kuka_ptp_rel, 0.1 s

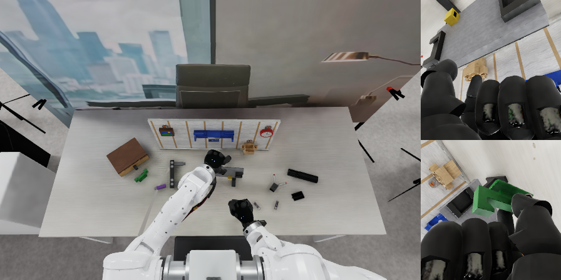R joints -112 -33 39 -127 -114 29 15, 268 -116 100, 37 5 -93, -87 -34 -37, 8, tips -10 -139 188, -4 -152 185, -19 -118 105, -9 -115 98, 5 -116 88. L joints 82 -79 -53 -111 80 4 -44, 425 -62 176, -5 -50 -87, 99 -10 0, 25, tips -19 138 200, -13 166 192, -13 122 113, 1 121 103, 13 122 90. Camera 22 -5 1233, 45 1 -89, -2 -100 -2

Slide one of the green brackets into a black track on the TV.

R: PTP_REL {A1 0.49, A2 1.22, A3 -0.21, A4 0.21, A5 -2.63, A6 -0.95, A7 -0.50}
R: GRIP(0.0)
L: PTP_REL {A1 -0.07, A2 -0.13, A3 0.08, A4 0.07, A5 0.04, A6 0.07, A7 -0.10}
L: GRIP(25.5)
